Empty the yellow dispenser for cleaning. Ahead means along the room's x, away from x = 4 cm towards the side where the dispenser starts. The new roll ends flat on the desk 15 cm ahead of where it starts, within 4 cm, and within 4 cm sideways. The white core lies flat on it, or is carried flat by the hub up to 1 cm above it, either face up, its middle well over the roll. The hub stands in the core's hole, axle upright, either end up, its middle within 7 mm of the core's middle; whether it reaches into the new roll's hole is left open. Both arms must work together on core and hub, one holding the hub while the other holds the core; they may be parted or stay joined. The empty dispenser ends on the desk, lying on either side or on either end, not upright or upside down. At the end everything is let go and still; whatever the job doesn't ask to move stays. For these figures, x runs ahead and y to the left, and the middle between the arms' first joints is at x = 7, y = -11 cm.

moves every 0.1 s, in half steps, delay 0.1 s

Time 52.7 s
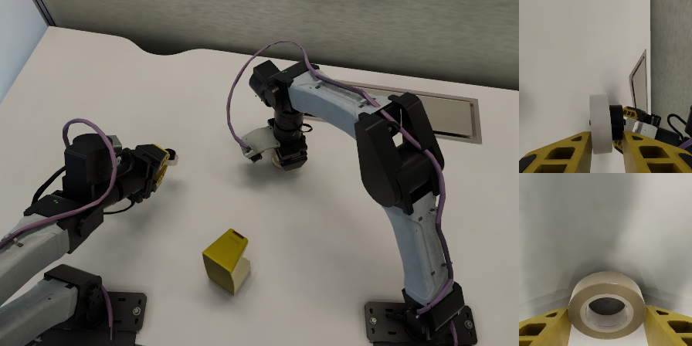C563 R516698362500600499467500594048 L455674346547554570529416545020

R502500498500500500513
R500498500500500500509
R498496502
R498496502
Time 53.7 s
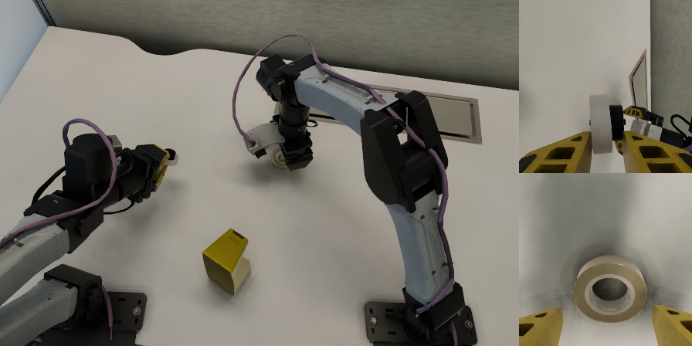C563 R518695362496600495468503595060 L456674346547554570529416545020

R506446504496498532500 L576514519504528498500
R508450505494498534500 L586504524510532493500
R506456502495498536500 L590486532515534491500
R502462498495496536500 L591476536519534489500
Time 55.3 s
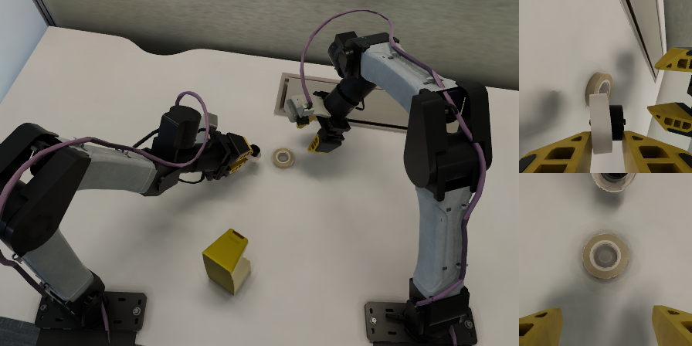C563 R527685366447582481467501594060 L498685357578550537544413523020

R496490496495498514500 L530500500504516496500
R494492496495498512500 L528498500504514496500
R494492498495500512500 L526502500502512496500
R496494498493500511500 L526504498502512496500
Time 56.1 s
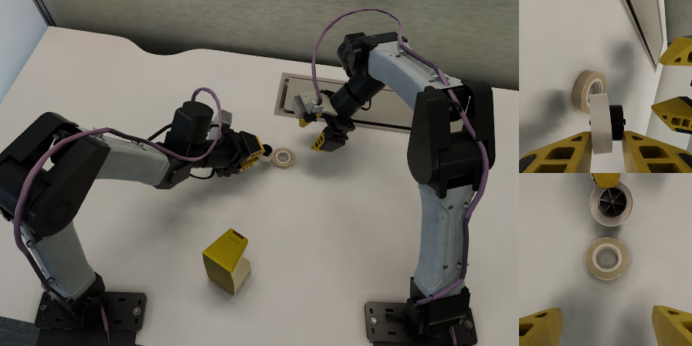C563 R528683366440577479467500594060 L503686358582548531545413519020

R494496498 L510498497502506498500
R494496498 L508498499502506498500
R494496498 L508498497502506498500
R496498500 L508500497
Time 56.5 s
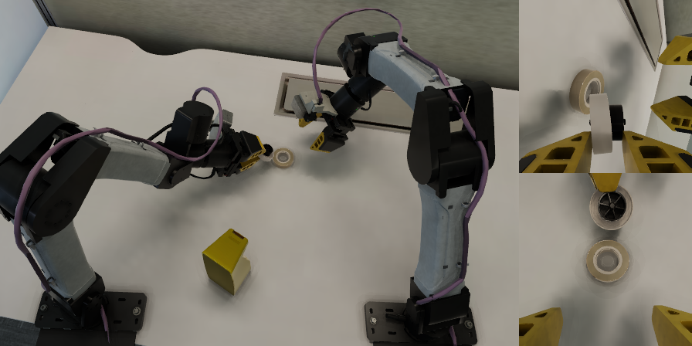C563 R527683366440577478467501594060 L504686358582548531545412518020

L506502498
hold
hold
L500496502
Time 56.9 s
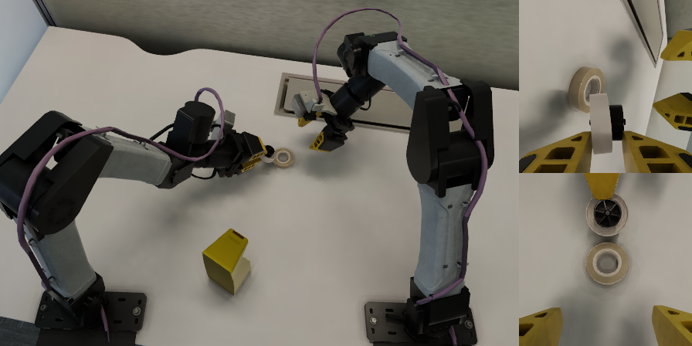C563 R527683366439576478467501594060 L505686357583548529545412517020

hold
hold
hold
R494508498 L527502510
R488516495 L553506516
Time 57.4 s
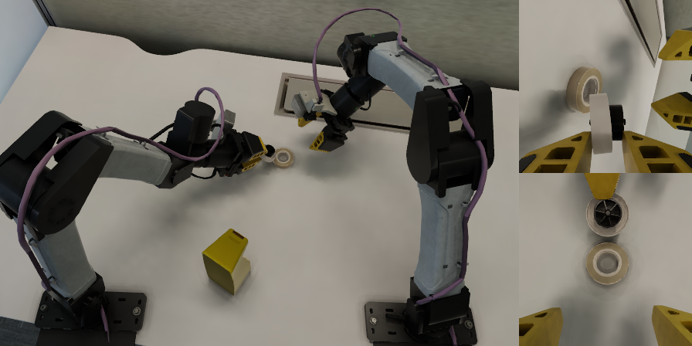C563 R527683366439576477467501594060 L505686357583547529544412517020

R484520495 L566510521
R477530492 L553522518
R471532490 L533530520496492502500
R475528494 L515528517496490502500
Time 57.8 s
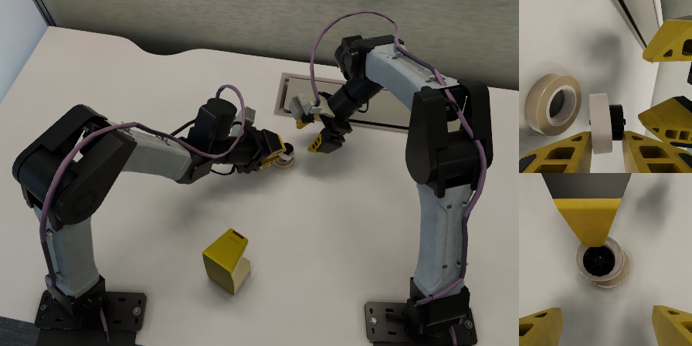C563 R525685365439576477467501594060 L515687359585546526544411513020

R478526496 L503518514496490500500
R480526499 L499506510496492500500
R480528495 L497500508498492500500
R484522495 L497502508496492500500
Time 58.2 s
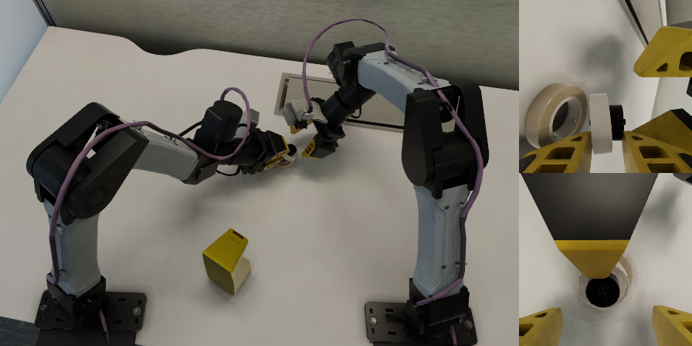C563 R523688364439576477466501594060 L517690360584547527544412514020

R484522497 L496504506496492500500
R486522497 L496504504496494500500
R484524495 L496504502
R481524493 L498504500
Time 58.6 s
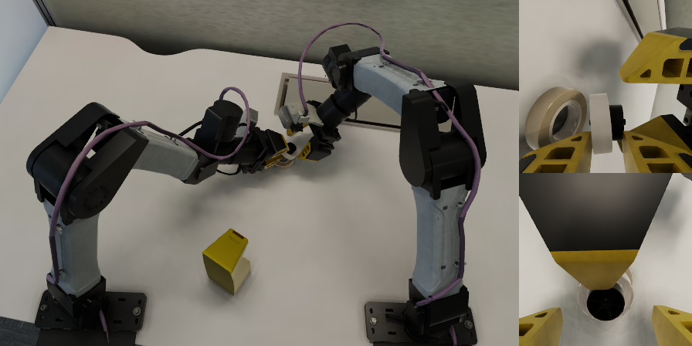C563 R521690364439576478467501594060 L517690361584547529544412516020

R483522493 L498504500
R488518495
R492514497
R494512496
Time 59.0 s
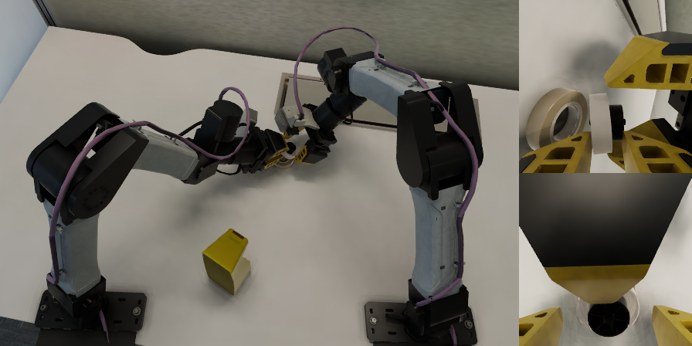C563 R519692363439576478466501594060 L517690361583547529544412517020

R494510496
R496510496
R496510496
R496508496
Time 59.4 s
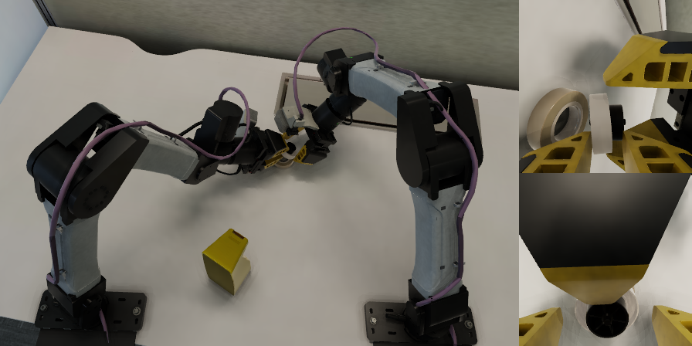C563 R519692363439576478467500594060 L517690361583547529544412517020

R496504498
hold
hold
hold
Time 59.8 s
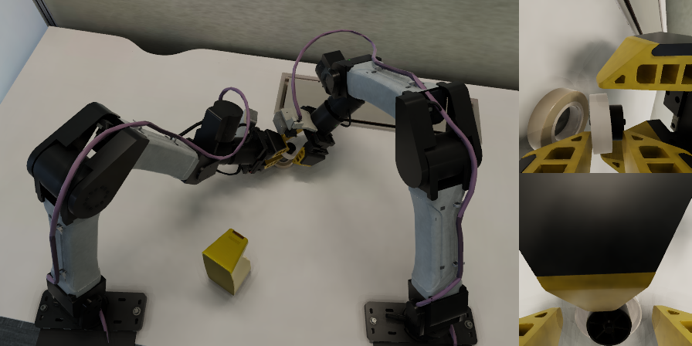C563 R518693363439576478467501594060 L517690361583547529544412517020

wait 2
R502500498500500500495
R502500498500500500495
R502500500500500500492
R500498502500500500492
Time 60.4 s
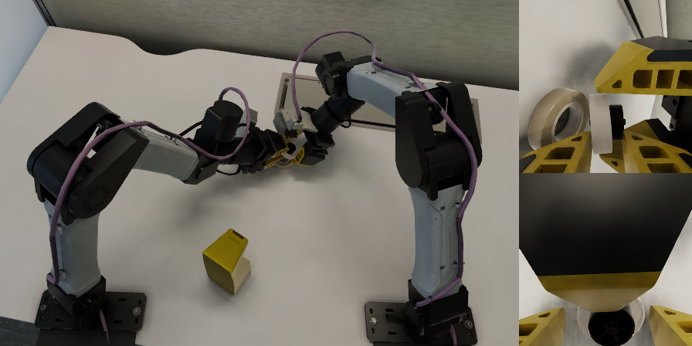C563 R518693362439576478467501594055 L517690361583547529544412517020

R500498502500500500492
R500498502500500500492
R500498502500500500492
R500498502502500500492
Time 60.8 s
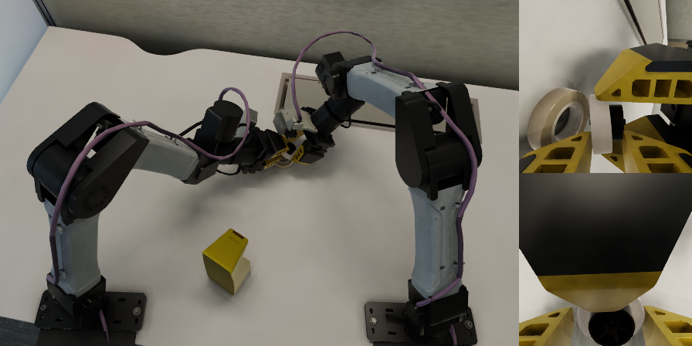C563 R518693362439576478467501594043 L517690361583547529544412517020

R500498502500500500492
R500498502500500500492
R500498502500500500495
R500498502500500500495
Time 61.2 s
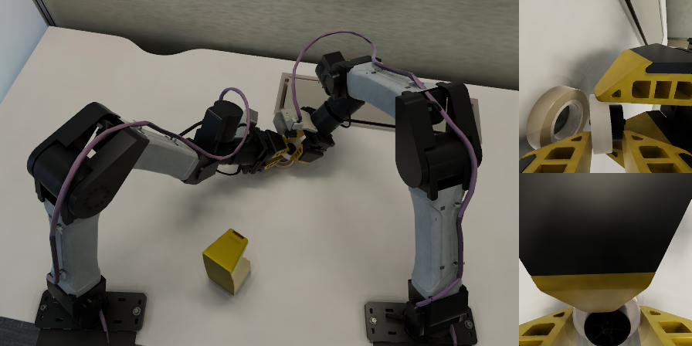C563 R518693363439576478467501594039 L517690361584547528544412517020

R500498502500500500506
hold
hold
hold
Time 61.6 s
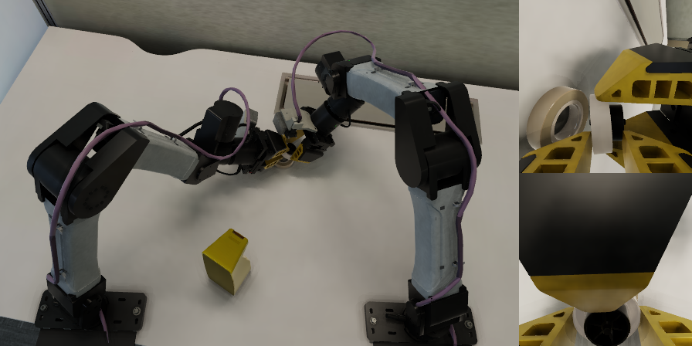C563 R518693363439576478467501594039 L517690361583547529544412517020

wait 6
L500500498500500500514
L500500498500500500508
hold
hold
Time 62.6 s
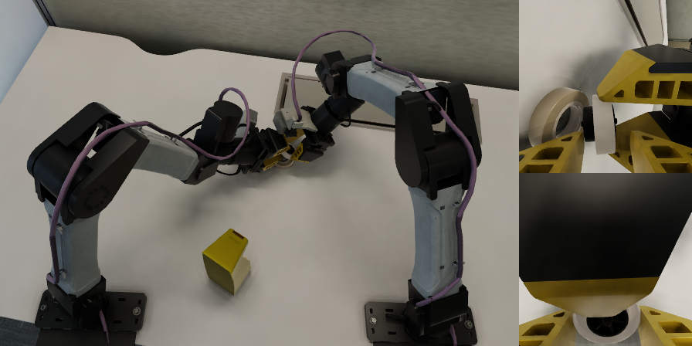C563 R518693363439576478467501594039 L517690361583547529544412517031

hold
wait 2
L490492497
L477486492
R506504502502502496500 L453482483
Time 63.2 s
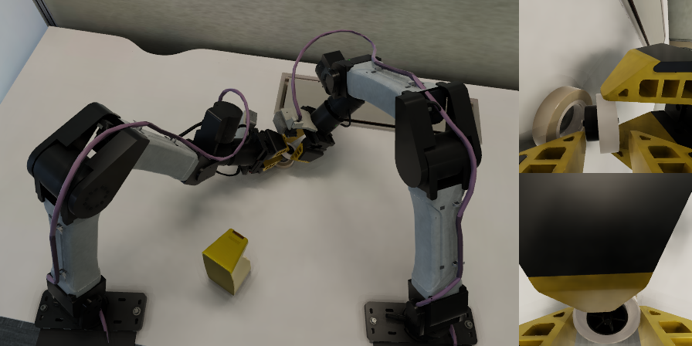C563 R518693363439576478467501594039 L516691361583548529544412517028

R510510503501502490500 L432468479
R514512505501504488500 L428470479
R515512507505504480500 L426474477
R512512505508504471500 L430472475504504496500
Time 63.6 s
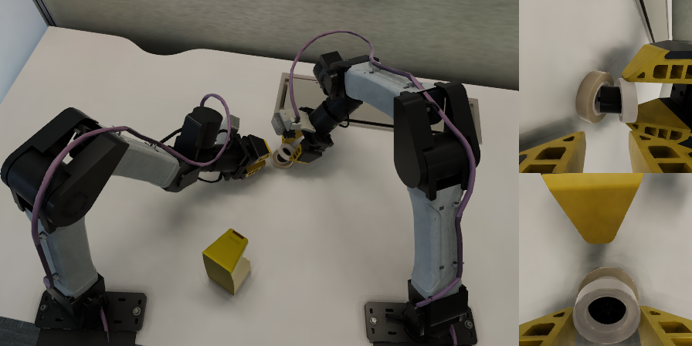C563 R518693362440577477467502594040 L506691357582549530545413519028

R510510503510504469500 L432472471504506496500
R510506505512502467500 L436470474504506496500
R510506505514502467500 L446472476504508496500
R510506505514502469500 L454478475502508496500
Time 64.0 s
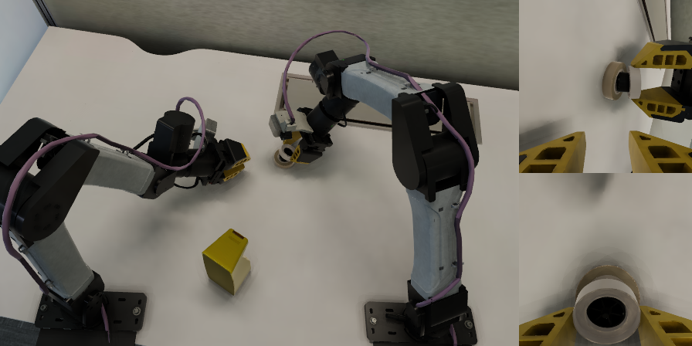C563 R518694362447582479468503595040 L494689354582548531545413519028

R512506505512502471500 L462482477502508498500
R512504505512502475500 L468484478500506498500
R512504505510502477500 L477484482500506498500
R512504505514502469500 L487486487500506496500
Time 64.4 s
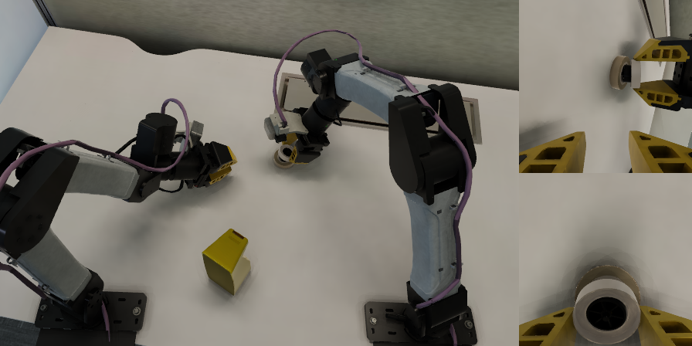C563 R518695362454587482468503595040 L488688351582548531545412518028

R512506503515502461500 L493488490500506496500
R512506503519500453500 L497488492
R514506501520502448500 L500488494
R510504501517502457500 L500488494
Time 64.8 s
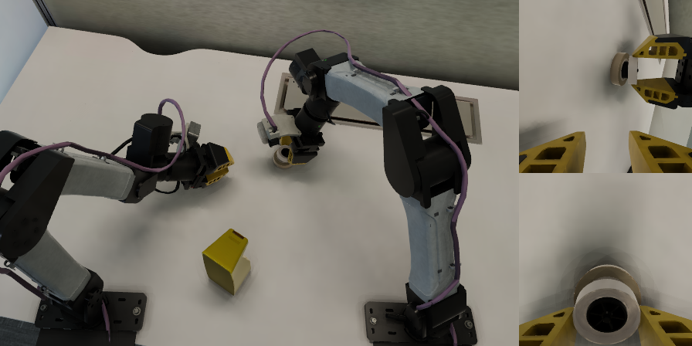C563 R517695362466593486468503595040 L487687350583548530545412517028

R508502501516502465500 L498488494
R504498504512500471500 L498490496
R502498506510500477500 L500490498
R505498508509502483500 L500496498
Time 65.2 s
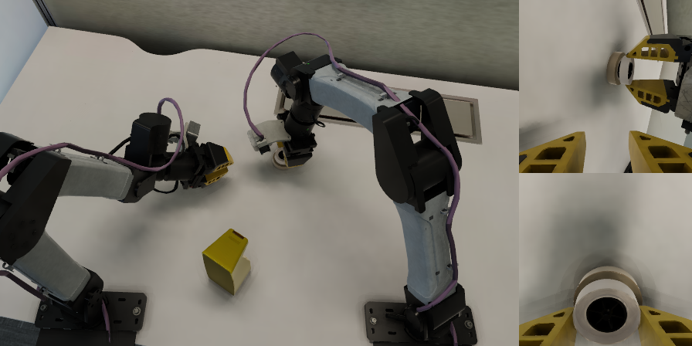C563 R516695361480598491466502594040 L486686350583547529544412517028

R510506505505502486500
R512508505503502488500
R512508505503502490500
R508508505503502492500
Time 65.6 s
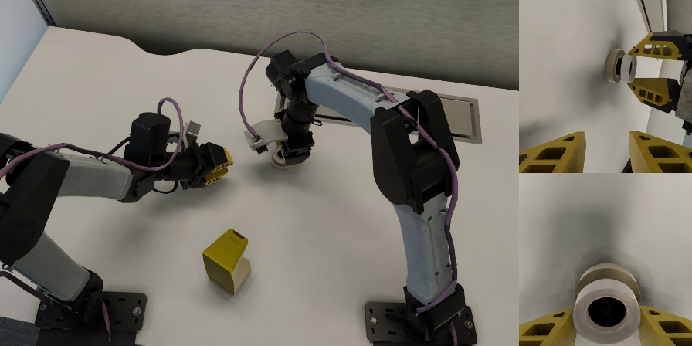C563 R516694361483598492466501594040 L486686350584547528544412517028

R508508505505502492500
R506506506504502494500
R504506504
R502506502
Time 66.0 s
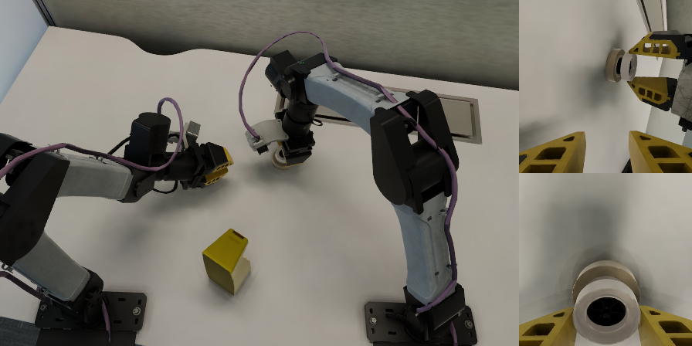C563 R517695362485599494467501594040 L486686350584547528544412517028

R500504502
hold
hold
hold
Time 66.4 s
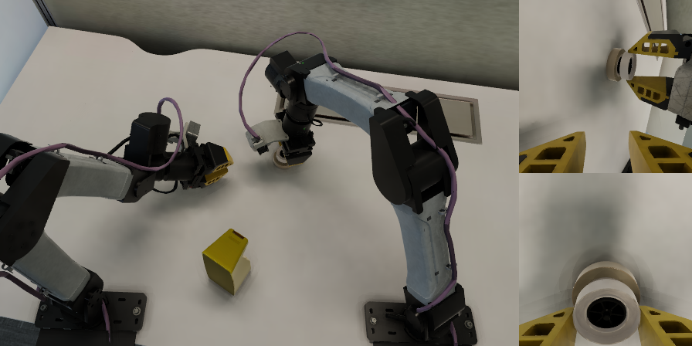C563 R517695362486599494468501595040 L486686350584547528544412517028

hold
hold
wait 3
R500504496
R498508496
